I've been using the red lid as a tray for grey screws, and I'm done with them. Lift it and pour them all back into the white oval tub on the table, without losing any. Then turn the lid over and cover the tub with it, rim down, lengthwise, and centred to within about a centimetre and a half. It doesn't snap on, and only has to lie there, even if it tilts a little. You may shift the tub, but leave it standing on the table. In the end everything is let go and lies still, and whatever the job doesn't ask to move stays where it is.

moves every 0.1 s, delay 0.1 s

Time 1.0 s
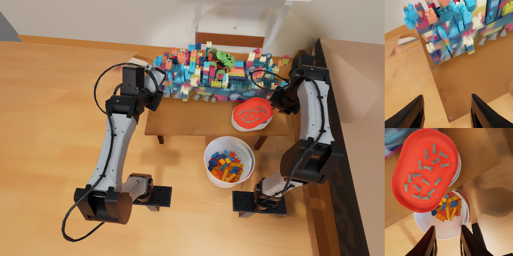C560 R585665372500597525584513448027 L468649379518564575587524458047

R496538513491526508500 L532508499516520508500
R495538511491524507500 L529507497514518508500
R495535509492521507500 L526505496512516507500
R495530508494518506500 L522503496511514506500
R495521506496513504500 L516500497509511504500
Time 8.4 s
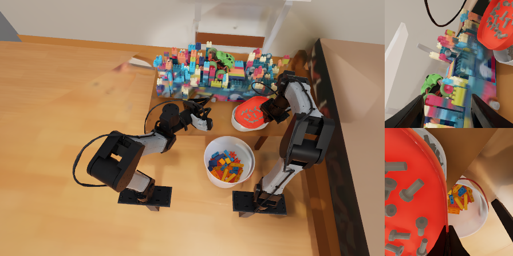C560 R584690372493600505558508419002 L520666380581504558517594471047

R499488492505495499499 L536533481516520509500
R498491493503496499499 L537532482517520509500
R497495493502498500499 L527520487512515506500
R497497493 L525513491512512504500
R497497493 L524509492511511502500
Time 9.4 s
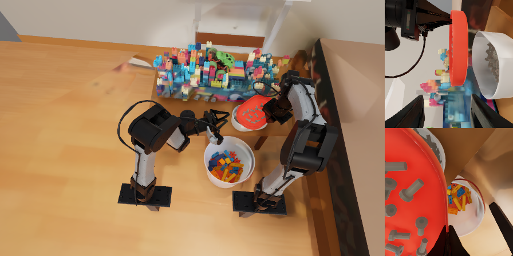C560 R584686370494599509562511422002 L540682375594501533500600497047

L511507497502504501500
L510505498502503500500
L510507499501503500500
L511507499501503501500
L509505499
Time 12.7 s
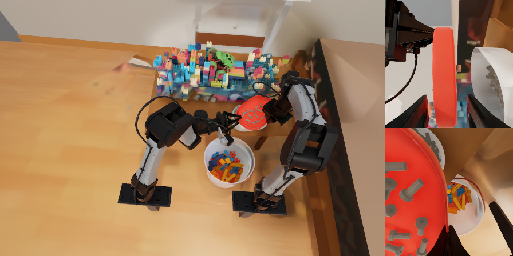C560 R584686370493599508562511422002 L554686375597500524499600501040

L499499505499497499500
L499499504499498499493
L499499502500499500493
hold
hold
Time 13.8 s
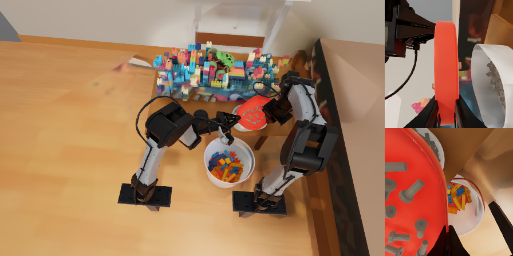C560 R584686370493599508562511422002 L554686376596500526500600500017

L500500499500500500484
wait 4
R499499501500499500525
R499499501500499500525
R500499501500500500516
hold
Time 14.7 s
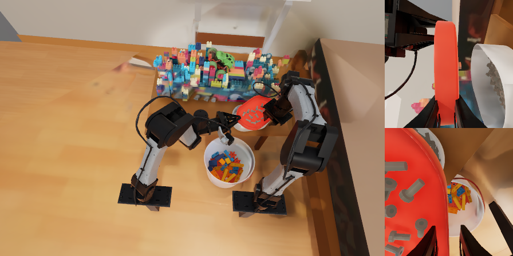C560 R584686370493599508562511422025 L554686376596500527500600500017

hold
R500499502
R500486501501498499500
R499472501502497498500
R498460500507493496500 L503501491498496500490
R496455498511489493500 L506502482496493500490
R496466497509490493500 L507499482496494500490
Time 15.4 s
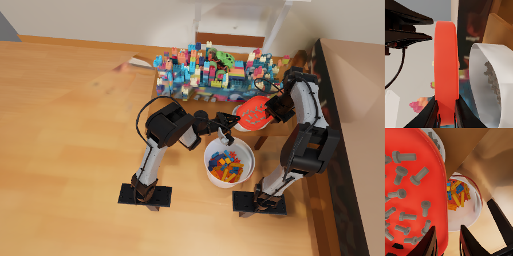C560 R583678368494599510563512424025 L554688375596502528498600498017

R495473496510487492500 L509492479492490497490
R495479492509485490500 L510488477488486495490
R493480487511482488500 L512488474483485493490
R492484485511481488500 L510487479480484491490
R493490485510481487500 L505485490477483490490
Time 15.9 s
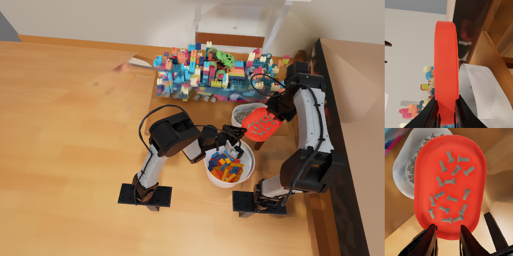C560 R580665365499596527576518438025 L560689362593506537500599484017

R493495486509481487500 L502484494476484488490
R493498485508481487500 L500482500475487486490
R494499485509482486500 L498483503475490485490
R494500486509482486500 L496483507475493484490
R494501486509482486500 L497480507475495483490
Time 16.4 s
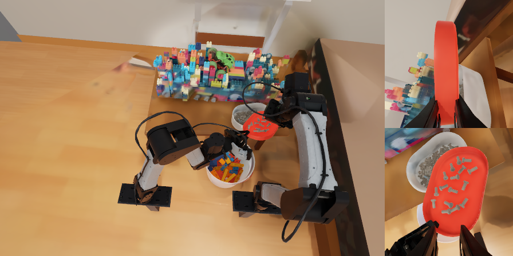C560 R576660358503589545591517461025 L561688359587509549515590458017

R494503487509482486500 L497480508475497483490
R494504487509482486500 L496479510475498482490
R494505487508482486500 L495479512475499482490
R494506488508482485500 L495479513475499482490
R496507494504487489500 L497480511476501482490
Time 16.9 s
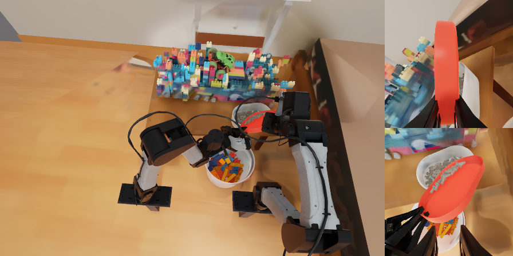C560 R573657352503579562598508485025 L558685362584509553533569435017

R499508498500493492500 L498479510476502481490
R501507502499497495500 L498481511476502481490
R502509503498499497500 L498481511476502481490
R502509503498499497500 L498481512477502481490
R502508502498500498500 L499481513477502481490
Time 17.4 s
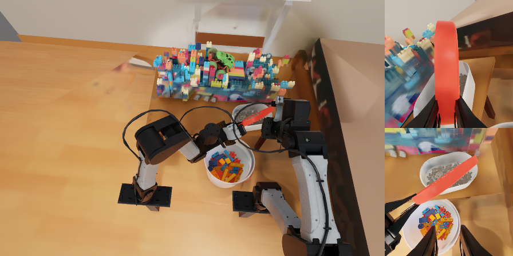C560 R572657350503575566600502493025 L555684367584510554547539421017

R501507502 L499481513477502481490
R501504502 L499481513477503480490
R500503501 L499480513477503480490
R500502501 L499480513477503481490
L500481513477503481490
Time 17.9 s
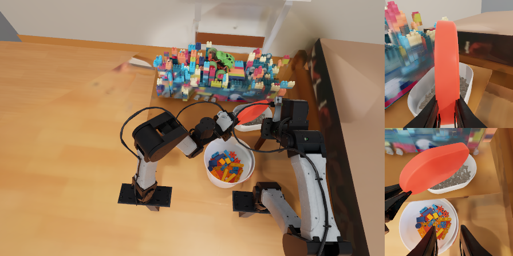C560 R573658351504576565600501493025 L551684373584509554554504416017

L499483513478503481490
L499484513478502481490
L499488512477502482490
L501491510477503482490
L502494509477503482490
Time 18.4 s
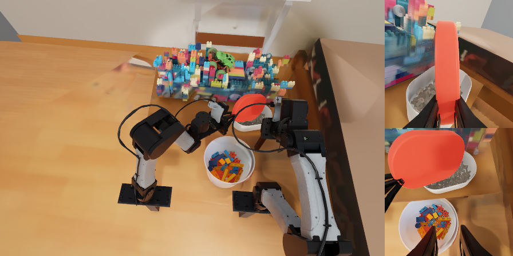C560 R573658351504576565600500493025 L548682378584508554554469422017

L502499508477503483490
L502504508476502484490
L504505507475502484490
L505504507475502484490
L509504506476502484490
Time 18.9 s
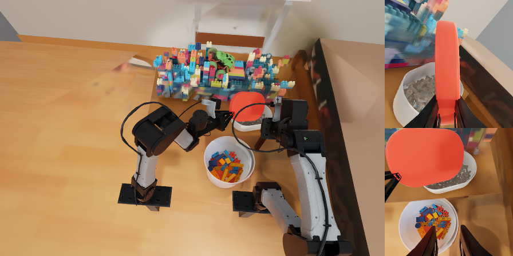C560 R573658351504576565600500493025 L547684380584507554546438437017

L511503505476501484490
L515504504475501485490
L517504502475501485490
L519504502475501485490
L521507499475501486490
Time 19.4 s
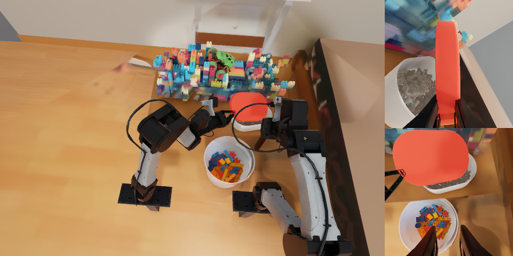C560 R573658351504576565600500493025 L549686382584507554533414460017

L517504499482500490490
L514504500484500491490
L513504502485499491490
L513506502485499491490
L511504501489499493490
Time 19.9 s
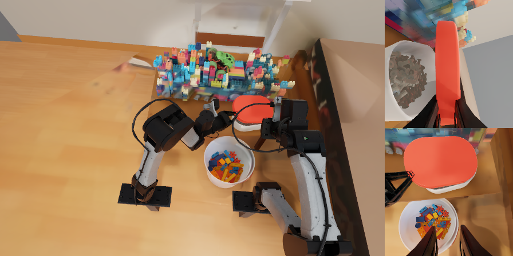C560 R573658351504576565600500493025 L554688381585509553521404482017

L510503501489499493490
L510503502489499492490
L510505502487499491490
L509504501489500493490
L508501501493500495490
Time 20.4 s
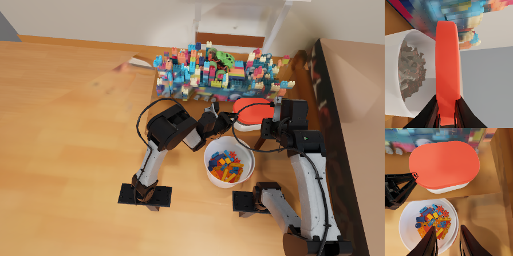C560 R573658351504576565600500493025 L555691381584510553514401497017

L507497501498501496490
L507497501
L507498501
L507498501
L506498500
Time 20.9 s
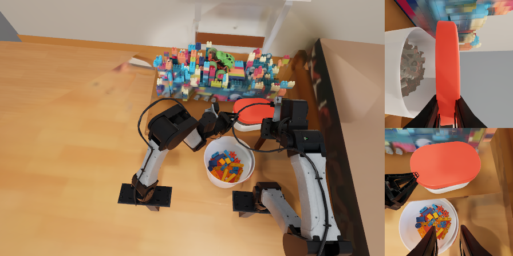C560 R573658351504576565600501493025 L556691382584510553510401502017

L504499499
L502499499
hold
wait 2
L500504500
L500508501501499500490
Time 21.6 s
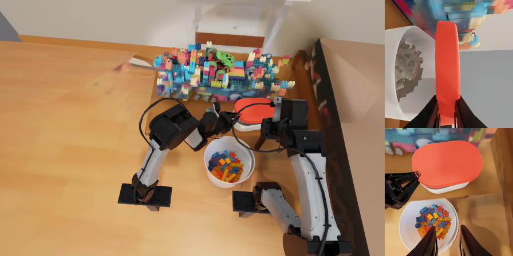C560 R573658351504576565600501493025 L557691382584508553509400501017

L500513500
L500514500
L500510500
L499508501
L499507502
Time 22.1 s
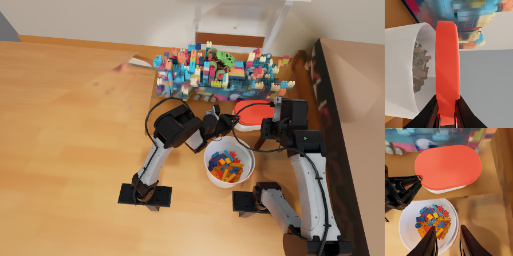C560 R573658351504576565600501493025 L557695382585508553509400501017

L499506502
L497505501
L494502500
L494502500
L494503500
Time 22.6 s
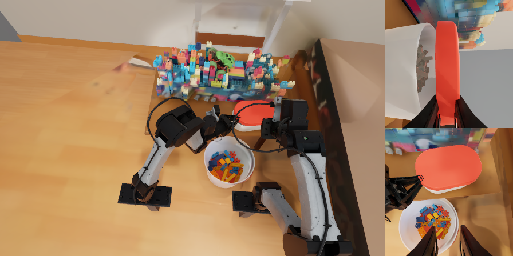C560 R573658351504576565600501493025 L557696382585507553508400500017

L494504500
L494504500
L494504501
L494504500
L495504499
L496503499
L497501500
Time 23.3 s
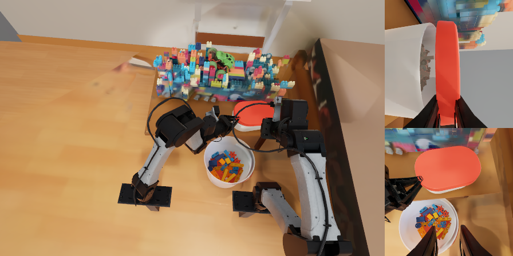C560 R573658351504576565600501493025 L557697381584508553509400500017

L498501500
hold
L499498501
L499498501
L500498501
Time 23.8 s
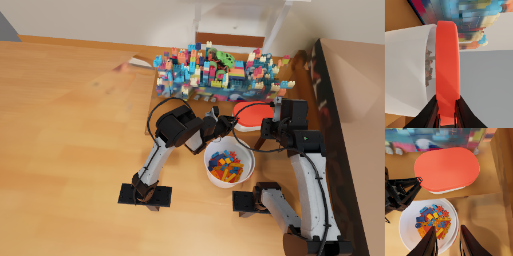C560 R573658351504576565600501493025 L556698381584508554510400501017

L500497501
L500498501
L500498500
L501498500
L501498500
L501498500
L501498500
L501498500
L501498500
L501498500
L501498500
L501497500500500500514
L501496500500500500509
L496495497501500499505
L490500494
L480500488
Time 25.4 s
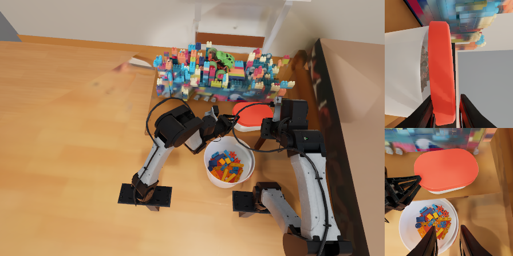C560 R573658351504576565600501493025 L556696381584508554509400500026

L473498485
L468490482
L465482480
L469473482
L474470484
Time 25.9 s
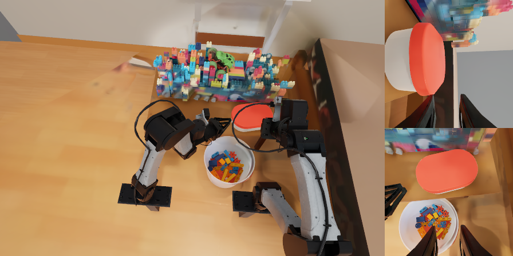C560 R573658351504576565600501493025 L544691374584507554509400500026

L485482490
L493495494
L497509497498501503500
L498512497497501503500
L498510497498500503500
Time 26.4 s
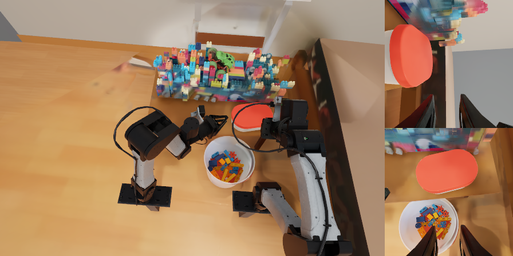C560 R573658351504576565600501493025 L539683372584505554508400498026

L498507498
L499505499
L500503500
hold
hold
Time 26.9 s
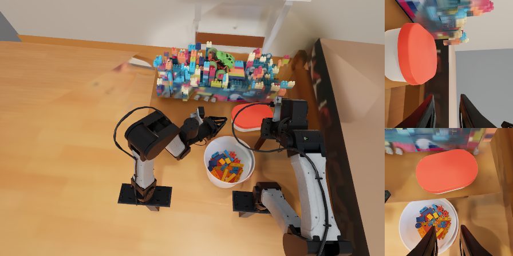C560 R573658351504576565600501493025 L539685371584508554509400499026

hold
hold
hold
hold
hold
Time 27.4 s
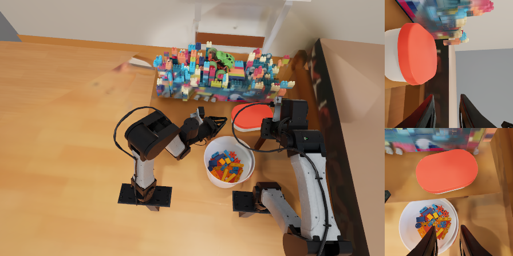C560 R573658351504576565600501493026 L539685371584508554509400499026

hold
hold
hold
hold
hold
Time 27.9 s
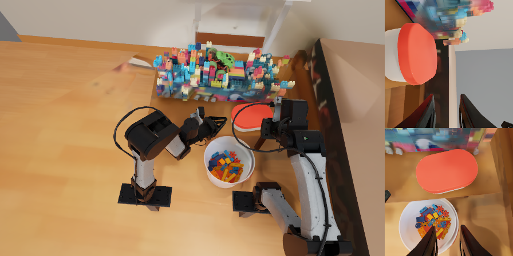C560 R573658351504576565600501493026 L539685371584508554509400499026

done
